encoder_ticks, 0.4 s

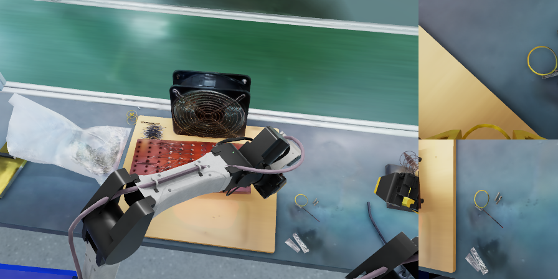R joints -49 99 96 -90 -40 -42, 279 -385 226, 47 46 -76, 0 -86 -52, 94. L joints -47 112 88 -31 0 0, 348 -138 122, 40 -42 -82, -73 -68 0, 25. Camera -116 -44 968, 54 7 -84, 13 -99 0
1489,3179,3141,1028,1588,1572,94,1514,3325,3048,1698,2051,2050,25

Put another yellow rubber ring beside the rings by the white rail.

1489,3179,3141,1028,1588,1572,94,1598,3239,2907,1733,2058,2072,18
